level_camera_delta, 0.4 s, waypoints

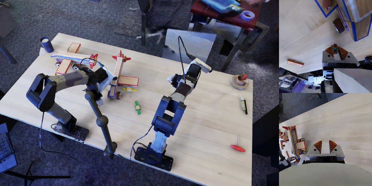R 205 902 636, -18 78 60, 85 43 -30, 35. L -263 992 560, -5 100 0, 66 3 -75, 31. Camera 1037, 0 85 53, 100 0 0

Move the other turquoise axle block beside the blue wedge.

R500500500500500500501 L522505487501508494469
